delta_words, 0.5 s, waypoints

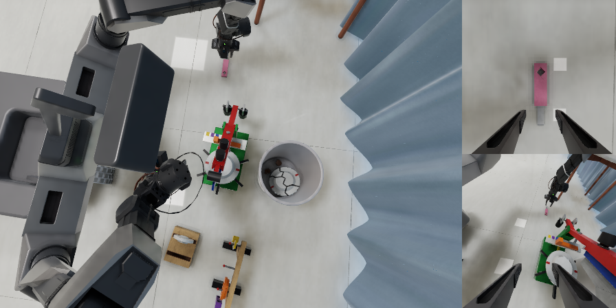R -163 705 90, 12 85 50, 99 -17 4, 43. L -24 1015 634, 0 100 1, -99 -1 10, 42. Camera 1080, 0 99 16, 100 0 0

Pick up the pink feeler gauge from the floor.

R open 1 L left 1 down 51 near 6 tipnear 1 cw 1
